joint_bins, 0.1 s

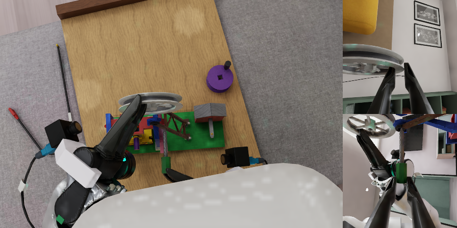R joints 15 -9 31 -29 101 10 24, 184 15 224, 57 76 30, 6 33 -94, 12. L joints -15 20 -21 -44 -133 28 -2, 273 36 327, 69 -69 22, 2 32 95, 11. Camera 163 17 781, 19 -4 -98, -20 -98 0

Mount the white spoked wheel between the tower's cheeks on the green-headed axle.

128 129 129 128 127 128 127 0 128 128 128 128 128 128 128 0
